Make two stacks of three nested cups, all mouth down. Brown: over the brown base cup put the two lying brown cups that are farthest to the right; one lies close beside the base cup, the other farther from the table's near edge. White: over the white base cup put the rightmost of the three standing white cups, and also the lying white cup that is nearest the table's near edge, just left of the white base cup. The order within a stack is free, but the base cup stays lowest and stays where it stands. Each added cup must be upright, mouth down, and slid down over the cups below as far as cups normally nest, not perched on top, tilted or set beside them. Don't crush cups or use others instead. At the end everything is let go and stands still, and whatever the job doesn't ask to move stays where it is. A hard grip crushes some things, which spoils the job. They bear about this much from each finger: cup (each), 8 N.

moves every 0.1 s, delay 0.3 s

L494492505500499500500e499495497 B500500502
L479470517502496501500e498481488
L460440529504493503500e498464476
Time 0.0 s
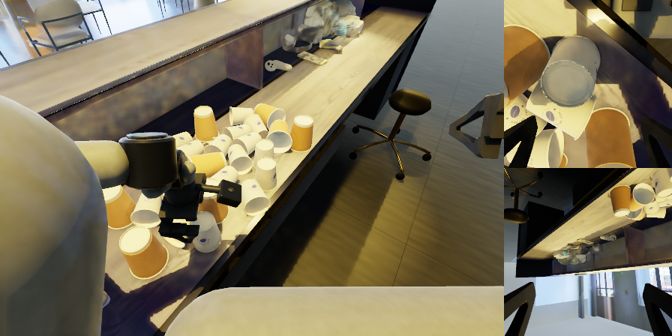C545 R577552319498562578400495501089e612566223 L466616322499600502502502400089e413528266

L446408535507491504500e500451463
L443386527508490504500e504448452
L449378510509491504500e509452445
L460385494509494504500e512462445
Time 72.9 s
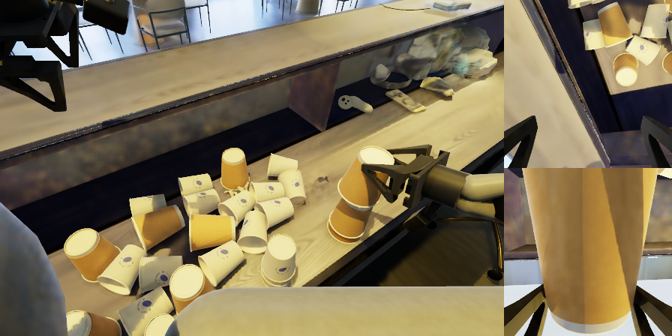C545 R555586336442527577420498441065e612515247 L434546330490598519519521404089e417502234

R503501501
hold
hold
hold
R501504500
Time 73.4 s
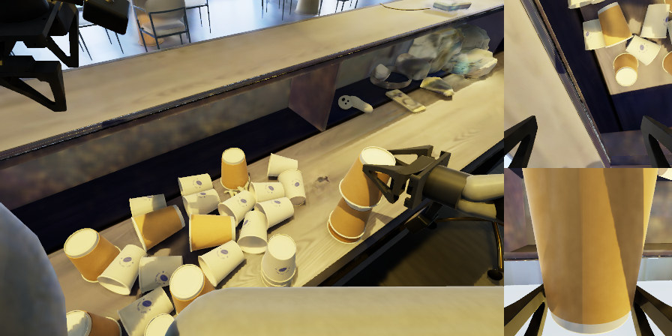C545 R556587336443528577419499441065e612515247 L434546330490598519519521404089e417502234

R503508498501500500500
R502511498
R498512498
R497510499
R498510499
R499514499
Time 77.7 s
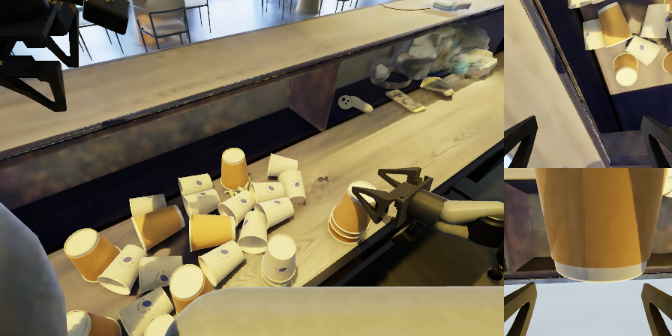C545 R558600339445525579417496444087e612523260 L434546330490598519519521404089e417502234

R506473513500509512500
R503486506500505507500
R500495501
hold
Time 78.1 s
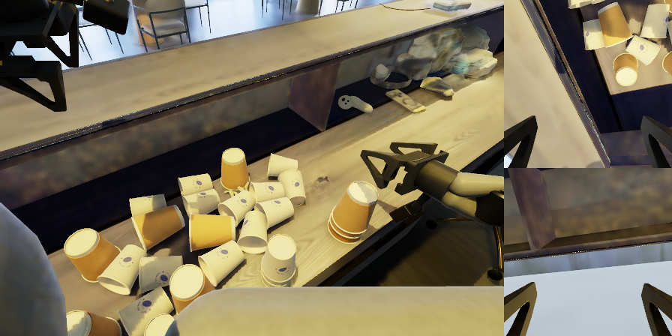C545 R561586346454517587412482456087e612519255 L434546330490598519519521404089e417502234

hold
hold
hold
hold
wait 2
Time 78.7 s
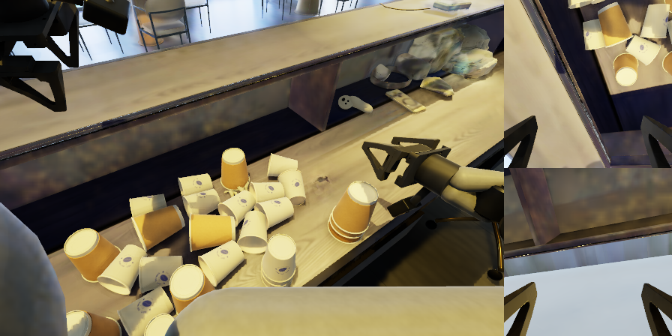C545 R561584347455515588412479458087e612519254 L434546330490598519519521404089e417502234

hold
hold
hold
hold
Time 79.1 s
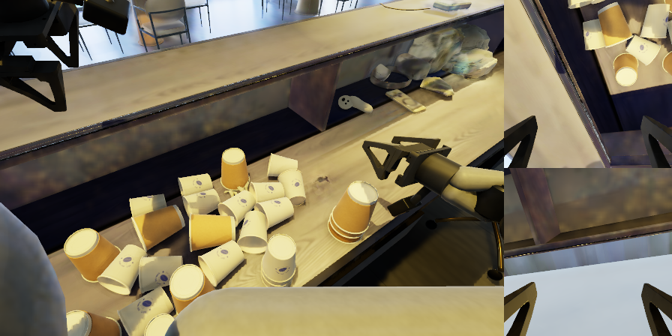C545 R562584347455515588412479459087e612519254 L434546330490598519519521404089e417502234

hold
hold
hold
hold
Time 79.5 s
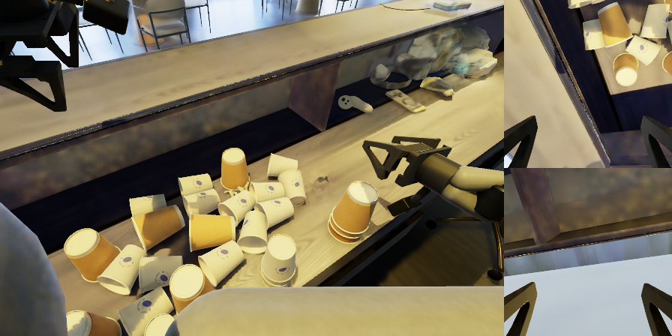C545 R562584347455515588411479459087e612519254 L434546330490598519519521404089e417502234

hold
hold
hold
hold
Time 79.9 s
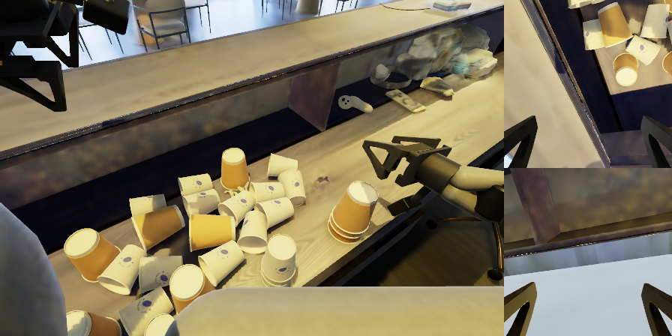C545 R562584347455515588411479459087e612519254 L434546330490598519519521404089e417502234

done
